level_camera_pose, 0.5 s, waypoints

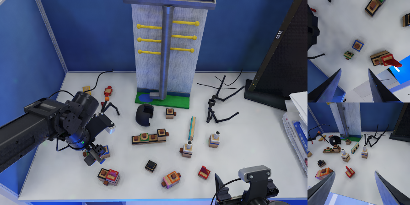R 230 589 231, -23 33 92, 97 11 21, 88. L -193 591 314, 2 98 22, 72 14 -68, 58. Camera 703, 1 76 65, 100 -1 0
R557647308477533592597511521088 L452648328502598522572514432058

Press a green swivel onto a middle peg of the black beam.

L448659339478597491541501409058
